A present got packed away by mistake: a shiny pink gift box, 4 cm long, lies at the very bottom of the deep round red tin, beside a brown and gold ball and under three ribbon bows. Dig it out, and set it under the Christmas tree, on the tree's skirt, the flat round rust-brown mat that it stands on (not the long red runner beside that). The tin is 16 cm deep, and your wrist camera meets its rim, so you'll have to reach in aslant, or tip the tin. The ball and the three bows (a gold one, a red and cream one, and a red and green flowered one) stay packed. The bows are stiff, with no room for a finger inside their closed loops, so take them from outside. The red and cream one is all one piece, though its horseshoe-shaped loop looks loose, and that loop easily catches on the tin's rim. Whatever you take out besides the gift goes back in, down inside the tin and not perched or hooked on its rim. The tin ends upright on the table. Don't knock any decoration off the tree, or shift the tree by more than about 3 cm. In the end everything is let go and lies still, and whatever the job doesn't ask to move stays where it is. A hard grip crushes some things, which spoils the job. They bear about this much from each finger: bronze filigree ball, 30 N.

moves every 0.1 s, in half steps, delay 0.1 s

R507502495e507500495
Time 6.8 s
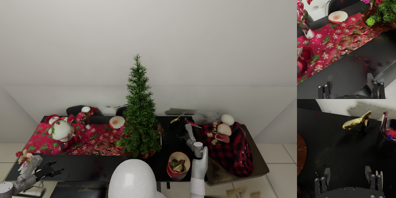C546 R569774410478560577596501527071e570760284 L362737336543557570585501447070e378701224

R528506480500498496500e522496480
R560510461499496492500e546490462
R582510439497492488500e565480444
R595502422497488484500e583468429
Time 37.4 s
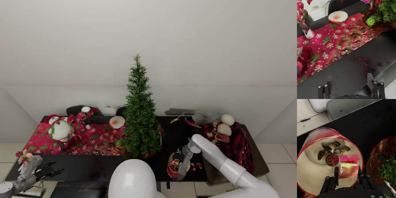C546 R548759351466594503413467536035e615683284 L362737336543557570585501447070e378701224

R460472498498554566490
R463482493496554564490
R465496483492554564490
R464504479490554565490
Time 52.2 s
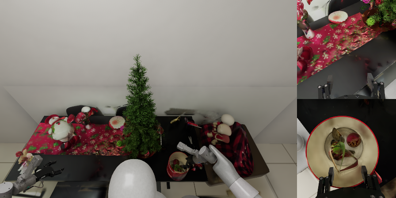C546 R567763348473594519552498585056e618688264 L362737336543557570585501447070e378701224

R592456500514470477500
R574468503510480483496
R552478501505488488500e489464483
R526490500502494496500e493474493
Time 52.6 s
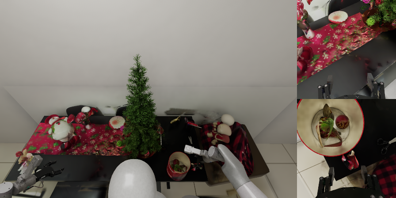C546 R582755349481595523532483593055e616679257 L362737336543557570585501447070e378701224

R514500497
R504502498
hold
hold
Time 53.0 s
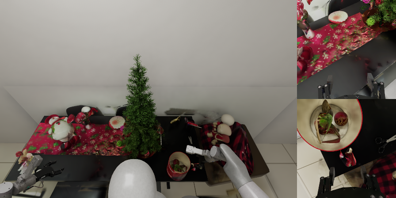C546 R584755349482595524531483594053e615677257 L362737336543557570585501447070e378701224

R508516501501486490500
R516534503502470482500
R516558503502454478500
R522574506503444472500
R522578502501442470500
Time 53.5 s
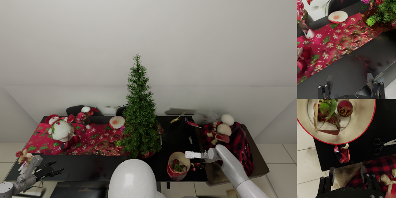C546 R589763350491597523502477597053e616679259 L362737336543557570585501447070e378701224

R520578502501442470500
R520572502503442470500
R518568498503440472500
R516560495502442474500
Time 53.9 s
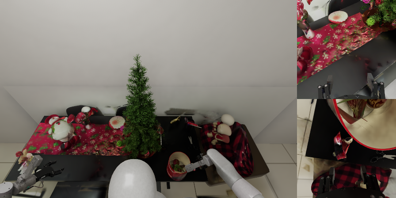C546 R594777352504597525455479587053e617684264 L362737336543557570585501447070e378701224

R514554495502446474500
R508556503501470486500
R501564506498492498500
R501556510
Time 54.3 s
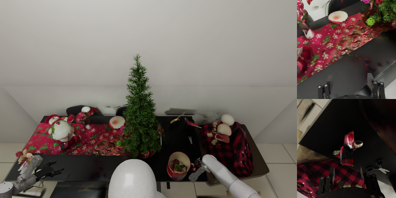C546 R598788353511595530428486569053e618688266 L362737336543557570585501447070e378701224

R497546508
R497524506500500502460
R496510500500500502460
R498502500500500500460
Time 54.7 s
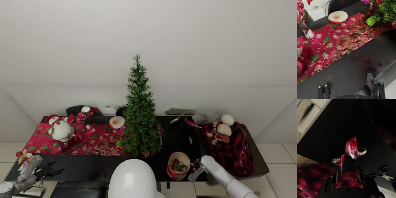C546 R598795354510595529428486568035e618694269 L362737336543557570585501447070e378701224

R500502500500500500473
R500502500500500500473
R498502500498500500474
hold
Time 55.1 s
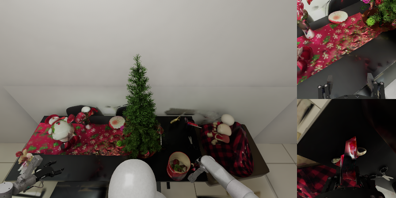C546 R598795354510595529428486568028e618694269 L362737336543557570585501447070e378701224

hold
hold
hold
R500470500
R500440498500498500490
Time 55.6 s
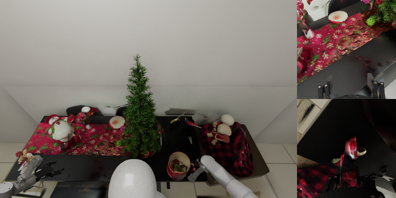C546 R597795354509595528428487569028e618694268 L362737336543557570585501447070e378701224

R506402501500490502490
R506380499497484506490
R504366500499482506490
R496364498499480508490
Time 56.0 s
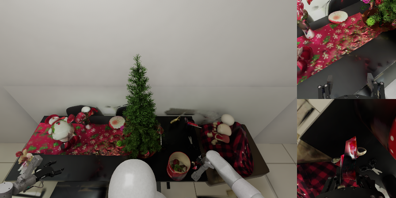C546 R596776352502597526423485562028e617683264 L362737336543557570585501447070e378701224

R472372499501480510490
R451380504503482510490e489464483
R415416506507486511490e494482495
R393452508511490511490
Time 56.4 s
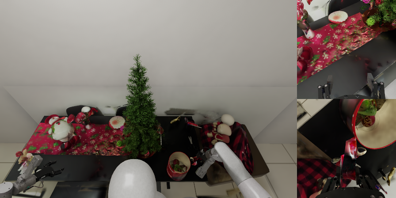C546 R587752352489596526417477551028e615676260 L362737336543557570585501447070e378701224

R381482505509492515490
R383496507507494515490
R413510506501494512490
R439518505499494510490
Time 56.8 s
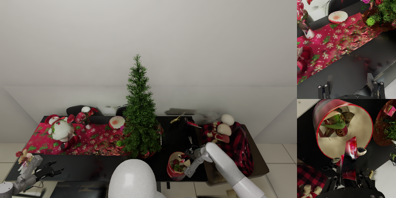C546 R565748354480593530418467546028e617681263 L362737336543557570585501447070e378701224

R472512503e504528518
R490504499
hold
hold
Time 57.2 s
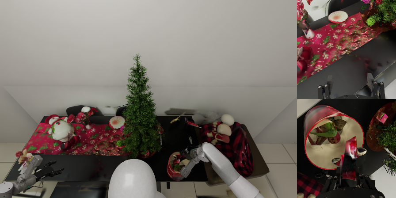C546 R559750354476592529418464545028e618688267 L362737336543557570585501447070e378701224

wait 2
R498528500498504498490
R498556498498508496490
R488590495496512496490
R488610495494516495490
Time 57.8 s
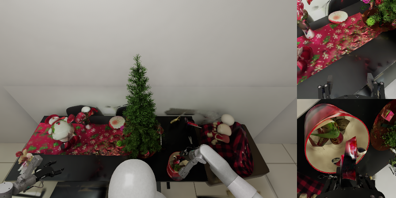C546 R560757355481593531419467549028e618691268 L362737336543557570585501447070e378701224

R478602496494514497490
R478586500494512495490
R482562502496506498490
R484546499
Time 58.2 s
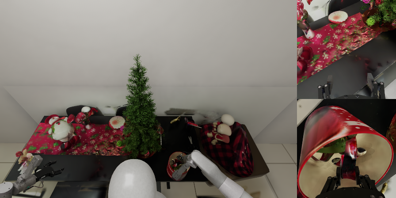C546 R558776356488594531423472557028e617706273 L362737336543557570585501447070e378701224

R496524500500500502516
R498510498498500502516
R500502498498500500513
hold
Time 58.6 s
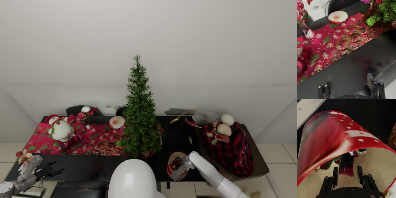C546 R557780356487595530423472558040e616710274 L362737336543557570585501447070e378701224

hold
hold
R502476496
R503450492
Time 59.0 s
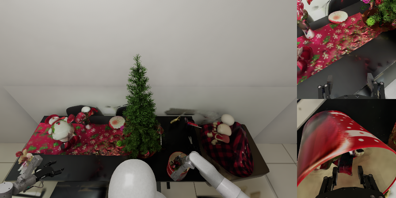C546 R557780355487595529423472558042e616709273 L362737336543557570585501447070e378701224

R524420496502504502500
R541406496501510506500
R558404497502514502508
R563410496502518502508
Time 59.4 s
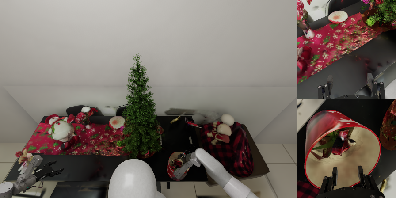C546 R560764353483594529428468561043e618694269 L362737336543557570585501447070e378701224

R549432496506516497511
R535454495509512491507
R511478493505506494500
R506490499
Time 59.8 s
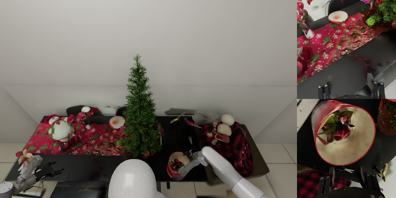C546 R567752352487593533434466567054e615674261 L362737336543557570585501447070e378701224

hold
hold
hold
hold
